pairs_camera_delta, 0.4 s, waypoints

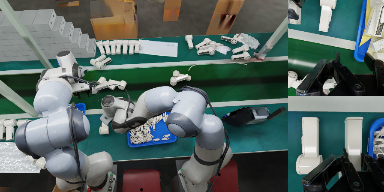R -182 169 1199, 1 41 91, 100 -9 3, 26. L -393 4 1134, 5 65 76, -97 22 -13, 56. Camera 1192, -1 -52 -86

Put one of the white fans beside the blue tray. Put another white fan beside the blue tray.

R: position x=-4 y=+21 z=+44 rotation rx=+0.0 ry=+0.5 rz=+2.2 grip=-26 | L: position x=+4 y=-1 z=-4 rotation rx=+0.4 ry=+0.5 rz=-0.3 grip=-1
